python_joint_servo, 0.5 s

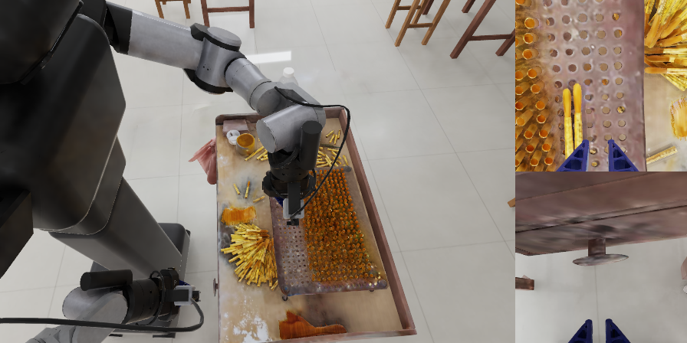R joints 12 -56 55 -120 22 35 -7, 173 -176 -50, 54 27 -80, 8 -96 -27, 10. L joints -71 25 -49 -75 63 89 122, 426 10 125, 3 -18 -98, -100 -3 -3, 14. Camera 356 -321 825, -1 53 -85, 100 2 0
right.servo_j([0.201, -0.975, 0.960, -2.096, 0.375, 0.618, -0.119])
right.gripper.move(0.010)
left.servo_j([-1.234, 0.441, -0.854, -1.303, 1.096, 1.559, 2.126])
left.gripper.move(0.014)

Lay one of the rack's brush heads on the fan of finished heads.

right.servo_j([0.250, -1.032, 0.943, -2.175, 0.388, 0.629, -0.106])
right.gripper.move(0.009)
left.servo_j([-1.256, 0.416, -0.868, -1.208, 1.089, 1.537, 2.181])
